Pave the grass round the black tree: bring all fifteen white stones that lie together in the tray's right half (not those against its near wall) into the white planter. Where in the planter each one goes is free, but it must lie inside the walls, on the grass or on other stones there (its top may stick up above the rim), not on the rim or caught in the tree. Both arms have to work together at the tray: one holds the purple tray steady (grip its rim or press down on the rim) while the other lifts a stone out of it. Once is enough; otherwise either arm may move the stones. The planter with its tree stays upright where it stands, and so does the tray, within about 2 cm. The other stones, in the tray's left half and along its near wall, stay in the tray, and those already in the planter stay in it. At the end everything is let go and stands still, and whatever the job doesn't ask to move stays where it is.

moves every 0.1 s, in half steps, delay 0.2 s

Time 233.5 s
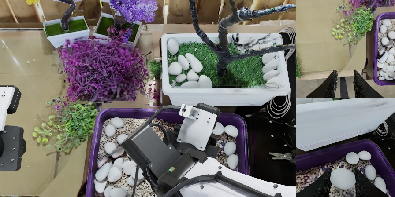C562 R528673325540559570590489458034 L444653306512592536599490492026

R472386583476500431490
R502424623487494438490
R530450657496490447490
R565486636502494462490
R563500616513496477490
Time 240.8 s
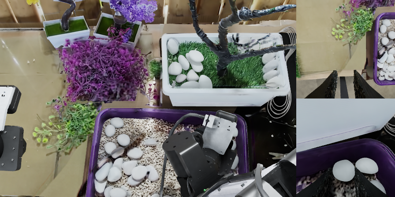C562 R539689331531551580593500464034 L444653306512592536599490492026

R498506500498498498466
R500506500498500498471
R500506500498500500471
R500506500498500500471
R500506500
R500506500
R500506500
R498506500
R500506500
R501496492494500497490
R502486484493500495490
R504458468489502491490
R506430452485504488490
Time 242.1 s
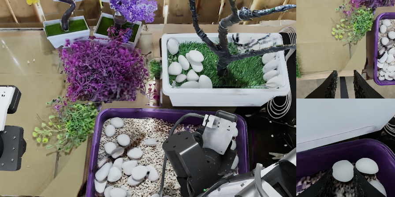C562 R539689331532551580593499464030 L444653306512592536599490492026

R492386451484508482490
R479362451483514476490
R464358466478518467490
R461366471474522461490
R458380499469520452490
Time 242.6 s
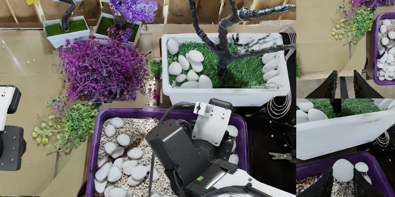C562 R533671328534554577593493464030 L444653306512592536599490492026

R457398519466518444490
R468428565467512442490
R477446596470504442490
R508484622481498452490
R536512641489494460490
